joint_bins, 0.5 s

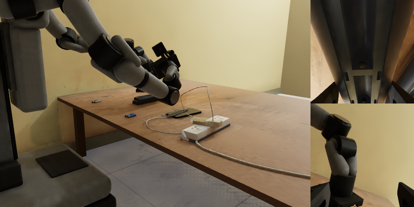R joints -13 49 -30 -80 57 -66 -66, 462 -173 252, 25 91 34, 76 -40 51, 64. L joints -38 8 -39 -73 -71 -36 -68, 554 -20 86, 26 -12 -96, -26 94 -19, 46. Camera -258 -1025 341, 62 75 -25, 77 -64 0

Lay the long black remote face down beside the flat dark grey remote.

128 128 128 128 128 128 128 182 124 94 112 170 70 122 149 2
